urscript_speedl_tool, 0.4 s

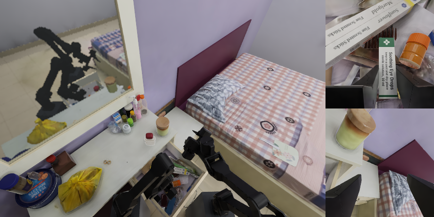R 153 742 418, -30 41 86, 55 -66 50, 64. L 28 1042 267, 39 81 44, 66 8 -74, 17. Camera 885, 0 77 64, 100 0 0

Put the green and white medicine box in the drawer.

speedl(in_tool([0.000, 0.000, 0.000, 0.00, 0.00, 0.00]), a=5) # right
rq_move(64) # right
speedl(in_tool([-0.002, -0.001, 0.013, 0.00, 0.00, 0.00]), a=5) # left
rq_move(223) # left
